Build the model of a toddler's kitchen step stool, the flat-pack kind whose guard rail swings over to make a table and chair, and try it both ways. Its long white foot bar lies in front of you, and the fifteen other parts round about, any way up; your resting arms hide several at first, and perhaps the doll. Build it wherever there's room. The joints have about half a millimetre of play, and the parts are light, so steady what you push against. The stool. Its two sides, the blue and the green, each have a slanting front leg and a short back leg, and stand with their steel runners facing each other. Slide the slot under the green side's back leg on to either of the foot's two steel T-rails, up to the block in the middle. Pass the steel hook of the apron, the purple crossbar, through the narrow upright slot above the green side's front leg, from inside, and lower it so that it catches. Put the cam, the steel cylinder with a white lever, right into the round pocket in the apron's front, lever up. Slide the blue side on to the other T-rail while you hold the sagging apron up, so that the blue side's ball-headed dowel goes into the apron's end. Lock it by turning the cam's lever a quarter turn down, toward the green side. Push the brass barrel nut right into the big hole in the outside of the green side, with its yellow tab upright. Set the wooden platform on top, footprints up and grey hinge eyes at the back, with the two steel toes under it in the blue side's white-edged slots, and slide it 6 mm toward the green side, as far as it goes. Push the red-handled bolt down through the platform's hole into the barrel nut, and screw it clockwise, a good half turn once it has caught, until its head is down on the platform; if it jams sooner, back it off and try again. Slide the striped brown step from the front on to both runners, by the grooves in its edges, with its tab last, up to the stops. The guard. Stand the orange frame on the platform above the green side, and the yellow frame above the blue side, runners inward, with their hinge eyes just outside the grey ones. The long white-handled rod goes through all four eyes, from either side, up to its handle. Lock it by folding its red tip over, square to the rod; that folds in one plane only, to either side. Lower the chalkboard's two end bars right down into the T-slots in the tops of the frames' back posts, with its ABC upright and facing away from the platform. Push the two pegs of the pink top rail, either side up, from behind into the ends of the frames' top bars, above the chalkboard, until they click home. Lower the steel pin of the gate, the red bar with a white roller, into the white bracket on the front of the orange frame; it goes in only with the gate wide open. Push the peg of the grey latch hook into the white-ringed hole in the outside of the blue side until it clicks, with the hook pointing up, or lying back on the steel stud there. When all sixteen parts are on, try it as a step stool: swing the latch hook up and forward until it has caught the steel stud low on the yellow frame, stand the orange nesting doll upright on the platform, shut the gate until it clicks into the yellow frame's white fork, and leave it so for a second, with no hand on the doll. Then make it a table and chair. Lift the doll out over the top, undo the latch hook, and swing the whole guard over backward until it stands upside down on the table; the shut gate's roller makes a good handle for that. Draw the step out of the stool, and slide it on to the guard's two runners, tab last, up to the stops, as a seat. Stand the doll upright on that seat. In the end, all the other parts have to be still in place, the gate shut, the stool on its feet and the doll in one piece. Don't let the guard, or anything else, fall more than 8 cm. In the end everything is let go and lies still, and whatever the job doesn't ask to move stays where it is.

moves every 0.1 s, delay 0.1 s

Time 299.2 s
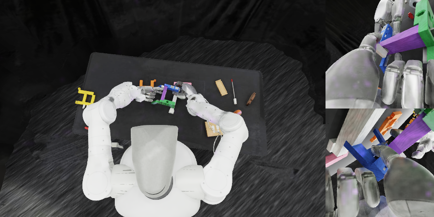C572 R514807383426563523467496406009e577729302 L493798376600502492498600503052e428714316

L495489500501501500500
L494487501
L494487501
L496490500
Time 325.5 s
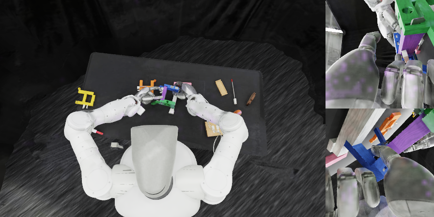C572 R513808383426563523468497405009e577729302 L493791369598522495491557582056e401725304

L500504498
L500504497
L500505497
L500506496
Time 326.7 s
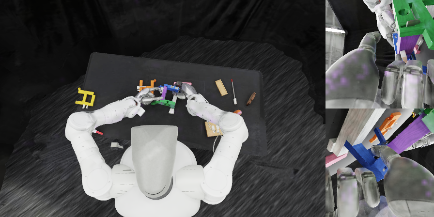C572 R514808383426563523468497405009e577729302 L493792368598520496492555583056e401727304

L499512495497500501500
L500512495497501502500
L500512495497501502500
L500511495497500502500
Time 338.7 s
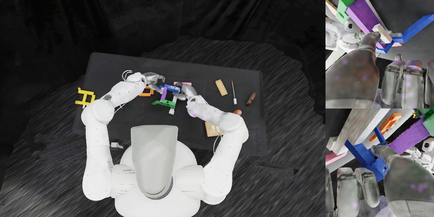C572 R514808382427563526468502405009e578729302 L494798386547587483517510598057e426713316

L498506496
L498506496
L498506497
L498506497
L498506496
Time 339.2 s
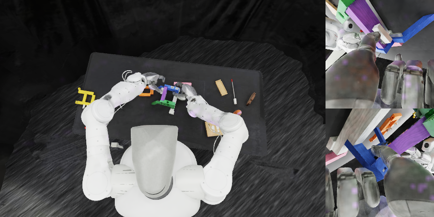C572 R514808382427563526468502405009e578729302 L494798386547587483517510598057e426713316

L498506496
L498506496
L498506496
L498506497
L498506497
L498506496
L499505497
R499500500499499500494 L499503498
L499501498
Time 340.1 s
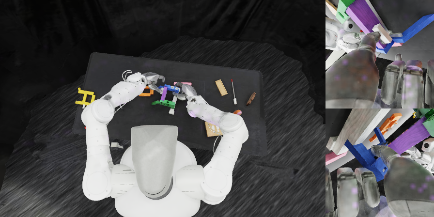C572 R514808382427563526468502405009e578729302 L494798386547587483517510598057e426713316

L499500498500500500500
R500501500 L500499498
L499500497
L498501496
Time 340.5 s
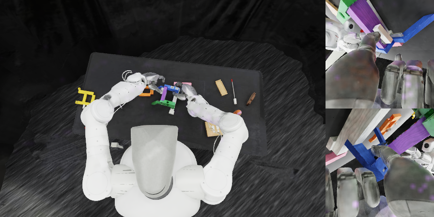C572 R514808382426563525469502405009e578729302 L494798385547587483517510598057e425713315

L498501497
L499502498
L499504499
L499505499
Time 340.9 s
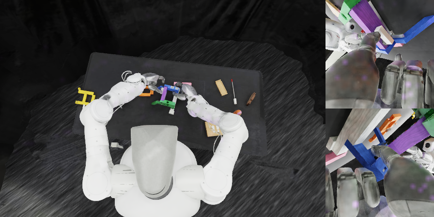C572 R514808382426563525469502405009e578729302 L493798384547586483517510598057e425712315

L499506498
L499506498
L499506498
L499507498
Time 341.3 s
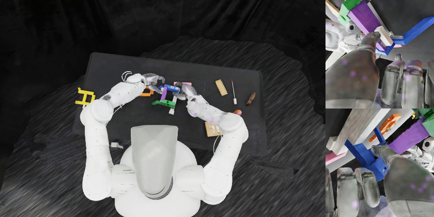C572 R514808382426563525469502405009e578729302 L494799384548586483517510598057e425713315

L499507498
L500505499
L499505499
L499504498
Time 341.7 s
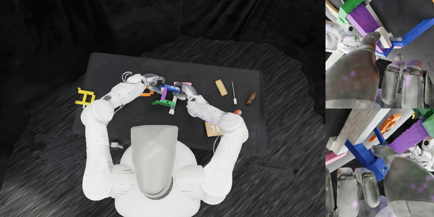C572 R514808382426563525469502405009e578729302 L493800384547586483517510598057e425714315

L499504498
L499504499
L499504498
L499504498
L499504498
L499504498
L499504499
L499504499
L499504498
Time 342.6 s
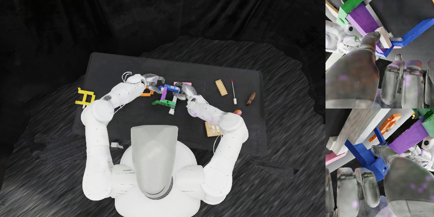C572 R514808382426563525469502405009e578729302 L494800384548586483517510598057e425714315

L499504498
L499504498
L499504498
L499502498
L499500498
L497495499
L495491501
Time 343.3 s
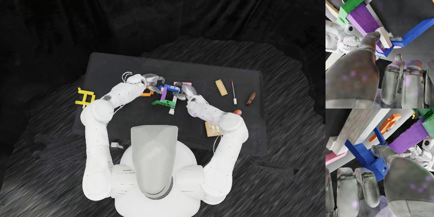C572 R514808382426563525469502405009e578729302 L493800384547587483517510598057e425713315

L496493502
L494494503
L491493504499500501500
L489492505
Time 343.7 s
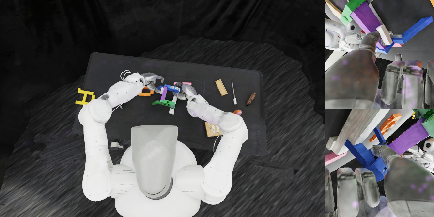C572 R514808382426563525469502405009e578729302 L491797385546587482517511598057e424711315

L492493504
L493495503
L497498501
hold
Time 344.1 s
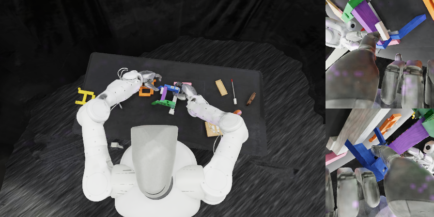C572 R514808382426563525469502405009e578729302 L488794386546587482517511598057e422710315

hold
hold
R500500500499500500514
R500500500499500500510
R500501500500500500505
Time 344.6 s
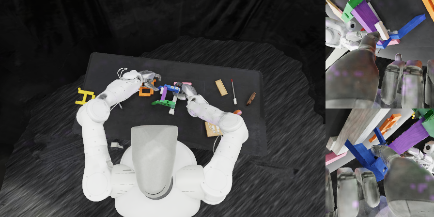C572 R514808382426563525469501405012e578729302 L488794386546587482517511598057e422710315

hold
hold
hold
R501499500500500500519
